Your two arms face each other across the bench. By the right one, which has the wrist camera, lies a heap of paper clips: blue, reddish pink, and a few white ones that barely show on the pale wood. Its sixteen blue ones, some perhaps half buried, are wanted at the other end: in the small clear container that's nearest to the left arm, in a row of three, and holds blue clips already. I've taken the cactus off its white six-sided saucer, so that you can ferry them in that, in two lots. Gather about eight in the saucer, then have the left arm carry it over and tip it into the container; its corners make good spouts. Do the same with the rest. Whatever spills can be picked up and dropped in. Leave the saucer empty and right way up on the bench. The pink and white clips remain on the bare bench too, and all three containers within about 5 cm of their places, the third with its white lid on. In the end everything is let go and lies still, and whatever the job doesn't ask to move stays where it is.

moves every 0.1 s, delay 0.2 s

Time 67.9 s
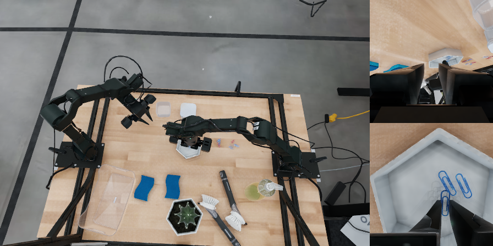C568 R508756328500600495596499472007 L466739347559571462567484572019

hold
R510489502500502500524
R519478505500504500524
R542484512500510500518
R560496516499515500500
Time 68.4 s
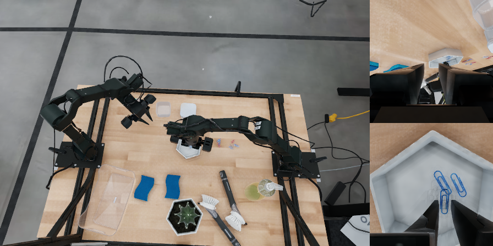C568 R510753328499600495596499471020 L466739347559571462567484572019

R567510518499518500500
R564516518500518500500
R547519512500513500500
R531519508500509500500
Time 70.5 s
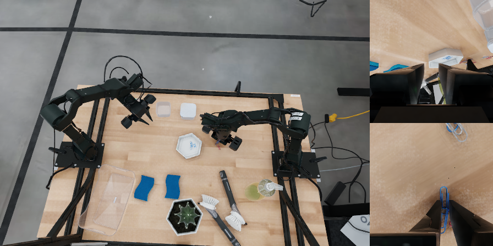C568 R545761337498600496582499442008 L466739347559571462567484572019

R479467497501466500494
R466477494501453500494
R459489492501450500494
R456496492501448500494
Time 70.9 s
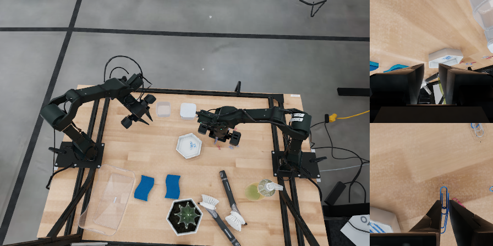C568 R538751336500600495595499470008 L466739347559571462567484572019

R456497492502447500494
R458506493502449500494
R461514493501451500494
R474515496501467500494
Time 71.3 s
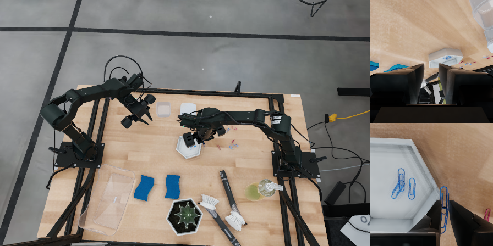C568 R521750331503600495591499541008 L466739347559571462567484572019

R485511498500482500494
R493505500500495500494
R497500500
hold
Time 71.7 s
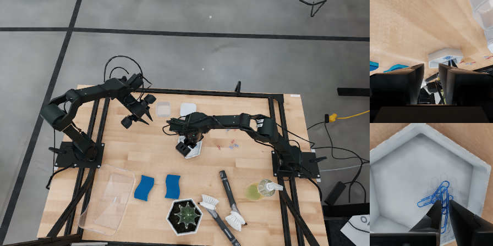C568 R512756329505600496568500573008 L466739347559571462567484572019

hold
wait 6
R505490500501497500533
R512482500500495500533
R529484498500478500525
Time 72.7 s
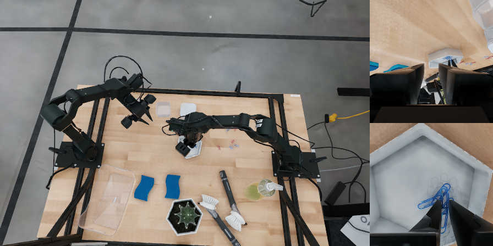C568 R512755329504600496567500574015 L466739347559571462567484572019

R543491497501462500506
R550499497502454499500
R550503497502455499500
R551505497501455499500
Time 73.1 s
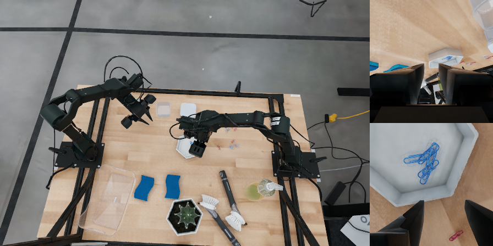C568 R526750328505600498536500593039 L466739347559571462567484572019

R551505498501455500500
R549511498501455500500
R547517498501455499500
R534519498501465499500
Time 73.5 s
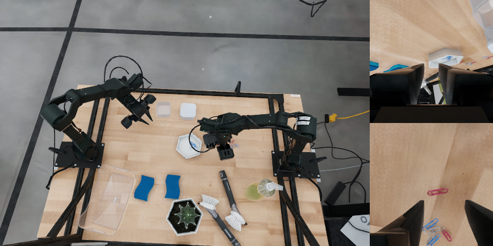C568 R550752326505600501467500594039 L466739347559571462567484572019

R521516499501475500500
R509514500500489500500
R503513500500497500500
R500510500
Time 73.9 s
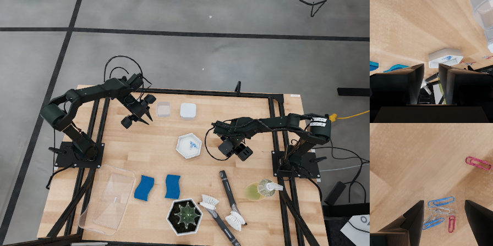C568 R560757325504600503436500577039 L466739347559571462567484572019

R500508500
R500503500
hold
hold
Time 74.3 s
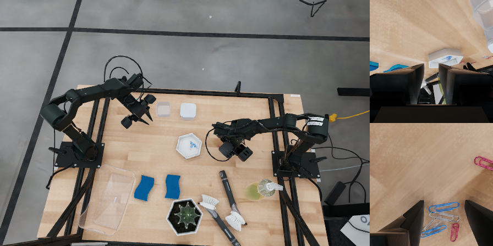C568 R561761325504600503435500576039 L466739347559571462567484572019

hold
hold
R501501500500500500461
R501501499500499500461
R501500499500500500475
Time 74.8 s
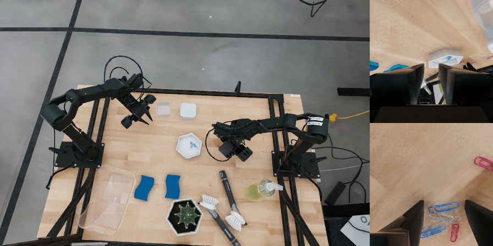C568 R561761325504600503435500576033 L466739347559571462567484572019

R499496501501500501495
R499497500
hold
hold
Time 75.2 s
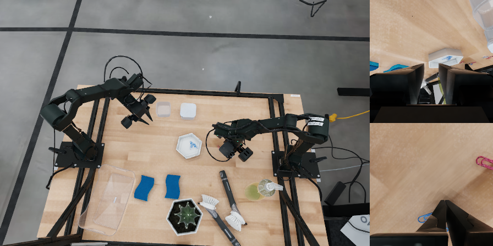C568 R561761325504600503435500576000 L466739347559571462567484572019

R498483504
R496466506
R491463513
R489469519
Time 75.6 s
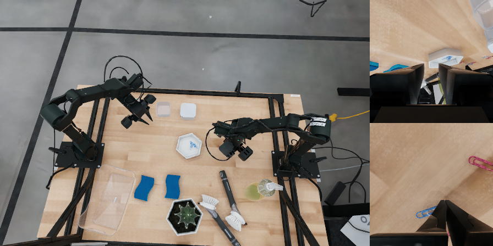C568 R560756326503600503435499576000 L466739347559571462567484572019

R492482514
R498495504
hold
hold
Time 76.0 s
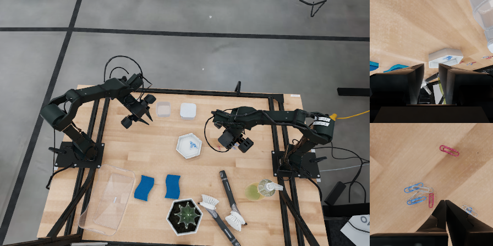C568 R558746331503600503435500576000 L466739347559571462567484572019

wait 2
R508512494500489499540
R516524487501477499540
R520529483500473499530
R518526485500476500510
